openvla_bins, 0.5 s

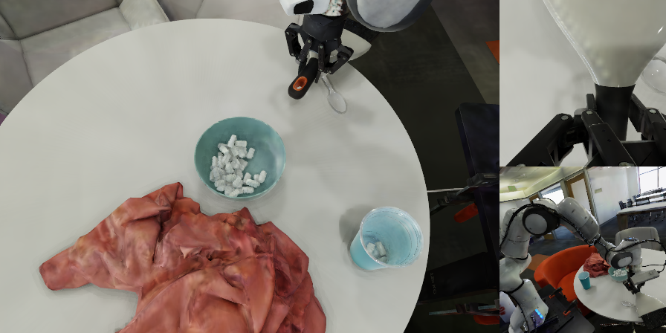R 129 -200 705, -3 46 89, 84 50 -23, 36. Camera 606, 0 -45 -89

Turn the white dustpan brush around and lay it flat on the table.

87 147 127 128 104 82 1
